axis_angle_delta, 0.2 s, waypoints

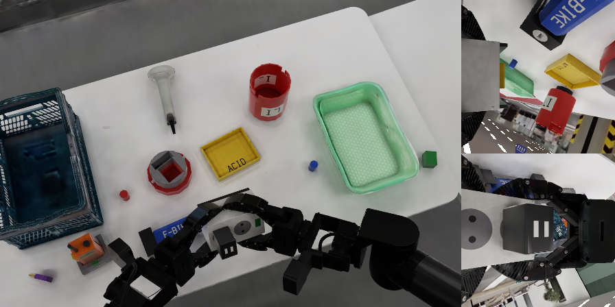R 368 -104 138, 59 75 -30, 53 -8 84, 73. L 366 -81 141, 42 -83 -36, 54 -9 84, 72. Camera 129 -21 1166, 34 -12 -93, -34 -94 0

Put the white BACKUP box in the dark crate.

right position: 0.0 0.0 0.0; gripper: 9.9
left position: 0.0 0.0 0.0; rotation: -0.90 -0.35 0.27 0.1; gripper: 3.1
